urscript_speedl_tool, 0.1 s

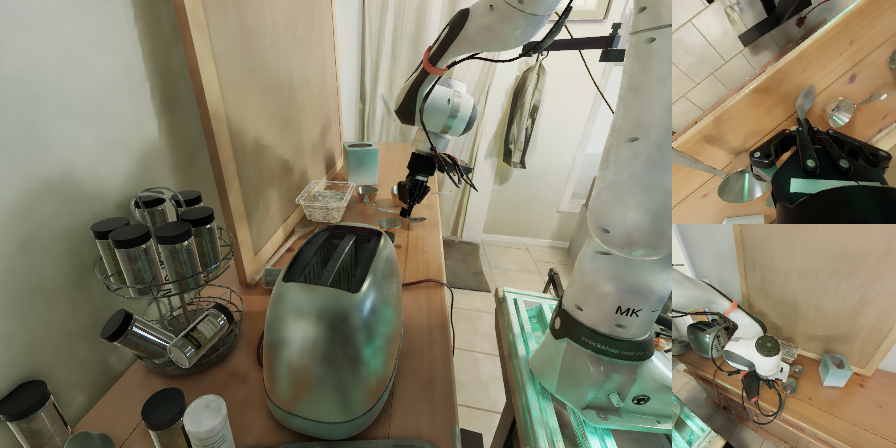R 187 390 851, -27 95 -16, -70 -31 -64, 8. Camera 419, -1 44 90, 100 2 0

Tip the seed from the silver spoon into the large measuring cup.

speedl(in_tool([0.004, 0.002, 0.014, 0.00, 0.00, 0.00]), a=5)
rq_move(255)
